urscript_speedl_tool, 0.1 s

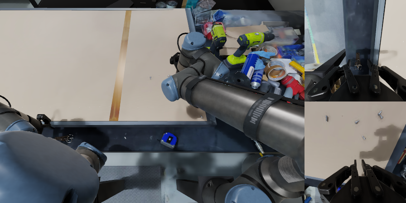R 147 631 403, 0 100 0, 97 0 26, 20. L -485 662 166, 0 100 0, -1 0 100, 60. Camera 692, 1 89 46, 100 -1 0

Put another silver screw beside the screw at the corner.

speedl(in_tool([0.297, -0.241, 0.045, 0.00, 0.01, 0.20]), a=5) # right
rq_move(198) # right
speedl(in_tool([0.000, 0.000, 0.000, 0.00, 0.00, 0.00]), a=5) # left
rq_move(80) # left
